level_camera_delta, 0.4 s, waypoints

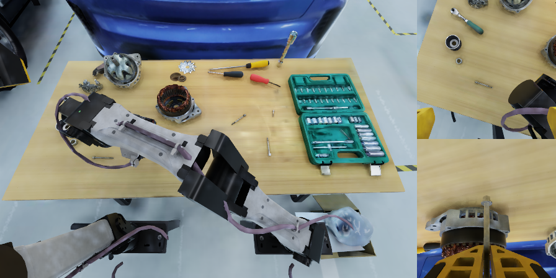R -188 460 257, 15 82 56, -96 -1 27, 4. L -347 195 179, -16 88 46, 95 1 31, 94. Camera 557, 0 91 41, 100 0 0

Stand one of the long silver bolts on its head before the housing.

R505511507505500496496
